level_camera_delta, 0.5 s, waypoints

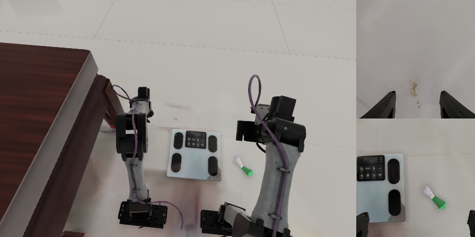R 284 613 332, 4 88 48, 99 1 -11, 90. L -182 889 577, -23 91 36, 84 0 54, 41. Camera 931, 2 84 54, 100 -2 0

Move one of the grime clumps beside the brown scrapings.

L497526500501496502499
